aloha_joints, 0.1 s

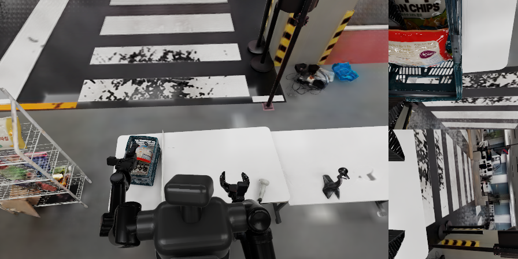R joints 55 -6 1 -143 -11 6 -10, 325 -248 320, 96 -8 -26, -10 -99 -8, 94. L joints -10 25 -1 -81 114 14 36, 581 331 164, 74 -14 -65, 64 -12 76, 94. Camera -190 -1 1524, 56 -4 -83, -8 -100 -1
[-0.174, 0.437, -0.014, -1.416, 1.998, 0.246, 0.628, 1.00, 0.959, -0.110, 0.017, -2.489, -0.194, 0.102, -0.176, 1.00]

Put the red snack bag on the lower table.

[-0.177, 0.439, -0.011, -1.418, 2.001, 0.247, 0.632, 1.00, 0.959, -0.110, 0.017, -2.489, -0.194, 0.102, -0.176, 1.00]
